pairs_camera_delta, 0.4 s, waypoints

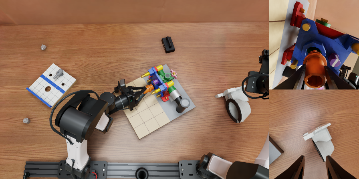R 418 -20 679, 17 -3 98, 97 18 -16, 33. L 40 6 838, 87 -42 25, -10 -64 -76, 26. Camera 888, 0 -36 -93

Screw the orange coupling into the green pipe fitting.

R: position x=+0 y=+0 z=+0 rotation rx=-0.1 ry=+0.1 rz=+0.0 grip=+1 | L: position x=+0 y=+1 z=+3 rotation rx=+0.0 ry=+0.0 rz=+0.1 grip=-26
